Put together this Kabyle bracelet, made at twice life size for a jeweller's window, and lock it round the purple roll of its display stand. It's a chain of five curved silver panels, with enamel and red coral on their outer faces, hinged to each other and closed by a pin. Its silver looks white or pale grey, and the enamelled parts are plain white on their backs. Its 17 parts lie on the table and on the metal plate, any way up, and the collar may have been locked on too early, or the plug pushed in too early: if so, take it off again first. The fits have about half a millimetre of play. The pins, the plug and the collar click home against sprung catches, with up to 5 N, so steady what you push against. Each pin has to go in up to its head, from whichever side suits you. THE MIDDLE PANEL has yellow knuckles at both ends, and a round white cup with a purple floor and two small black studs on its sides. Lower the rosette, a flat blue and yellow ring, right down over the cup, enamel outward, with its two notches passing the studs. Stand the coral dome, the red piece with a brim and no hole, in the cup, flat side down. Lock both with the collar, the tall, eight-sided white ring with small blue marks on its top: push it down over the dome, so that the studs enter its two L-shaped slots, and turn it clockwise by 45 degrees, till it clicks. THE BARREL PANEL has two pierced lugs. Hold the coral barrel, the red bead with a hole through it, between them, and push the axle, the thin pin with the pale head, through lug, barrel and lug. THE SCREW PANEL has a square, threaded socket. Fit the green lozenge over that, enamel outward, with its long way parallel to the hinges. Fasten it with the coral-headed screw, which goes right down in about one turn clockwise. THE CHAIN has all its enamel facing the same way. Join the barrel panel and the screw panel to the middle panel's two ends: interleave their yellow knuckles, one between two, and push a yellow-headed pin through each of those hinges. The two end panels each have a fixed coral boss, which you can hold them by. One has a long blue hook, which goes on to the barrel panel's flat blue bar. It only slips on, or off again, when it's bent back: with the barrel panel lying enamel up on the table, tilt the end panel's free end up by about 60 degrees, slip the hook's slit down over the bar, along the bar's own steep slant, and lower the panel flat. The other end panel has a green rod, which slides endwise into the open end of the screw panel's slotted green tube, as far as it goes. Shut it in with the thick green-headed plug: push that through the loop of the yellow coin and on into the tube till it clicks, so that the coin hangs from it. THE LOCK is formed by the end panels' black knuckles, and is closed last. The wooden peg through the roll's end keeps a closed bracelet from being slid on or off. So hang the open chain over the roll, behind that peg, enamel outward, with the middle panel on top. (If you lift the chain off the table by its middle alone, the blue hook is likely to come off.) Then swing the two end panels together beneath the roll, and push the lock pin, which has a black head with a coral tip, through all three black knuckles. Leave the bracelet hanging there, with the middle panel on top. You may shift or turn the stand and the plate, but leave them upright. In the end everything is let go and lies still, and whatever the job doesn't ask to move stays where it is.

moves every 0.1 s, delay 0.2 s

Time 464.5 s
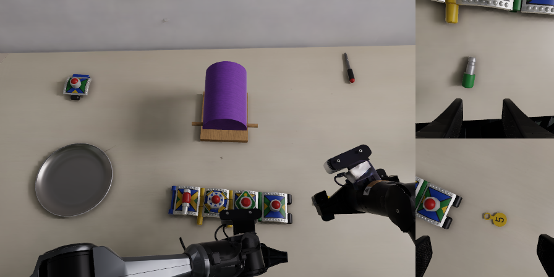C565 R562677304487593535594500535099 L515701273508599510600492497036

L492503497504509505500
L493503496504509505500
L496501497502506503500
L498501498501504502500
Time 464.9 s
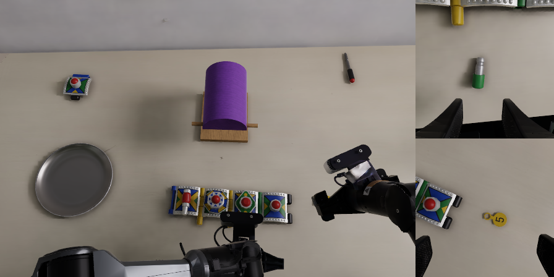C565 R562677304487593535594500535099 L512702272504599514599498487036

hold
hold
hold
hold
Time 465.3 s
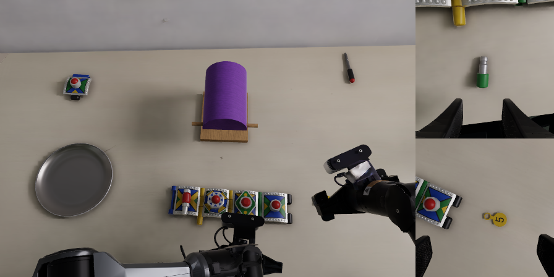C565 R562677304487593535594500535099 L512702272503599514599500485036

hold
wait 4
L501515501
L501529503
L501538504
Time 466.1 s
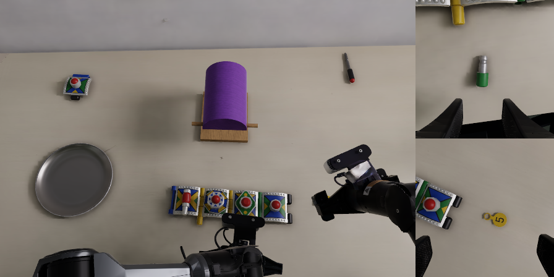C565 R562677304487593535594500535099 L511703272502599515599500484036

L502540505
L503531505
L503523504
L503513504
